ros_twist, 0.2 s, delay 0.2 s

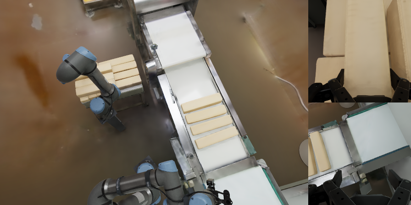R 235 -596 504, 34 -32 -88, -65 -76 2, 88. L 143 708 0, 39 -18 -90, -38 -93 2, 80. Camera 107 -262 1493, 19 24 -95, 78 -62 0

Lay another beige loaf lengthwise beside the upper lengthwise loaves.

right_twist: {linear: {x: 0.000, y: 0.000, z: 0.000}, angular: {x: 0.00, y: 0.00, z: 0.00}}
right_gripper: {position: 0.088}
left_twist: {linear: {x: -0.004, y: 0.000, z: 0.013}, angular: {x: -0.20, y: 0.06, z: 0.00}}
left_gripper: {position: 0.087}
